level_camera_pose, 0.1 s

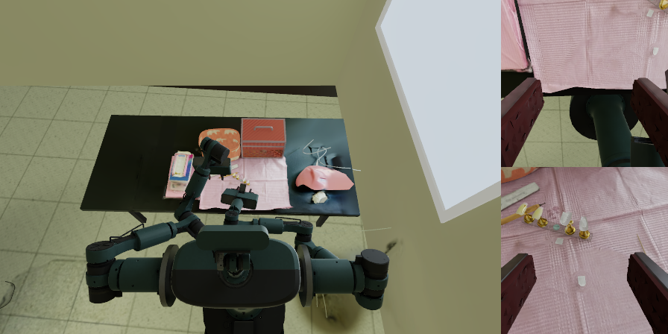R -31 1199 525, 15 71 69, 98 1 -21, 50. L -158 1122 554, 2 100 0, 100 -2 -5, 50. Camera 1308, 0 88 48, 100 0 0
R492800381515571569598501479050 L460780389502600500600498495050

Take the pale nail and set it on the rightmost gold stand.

done
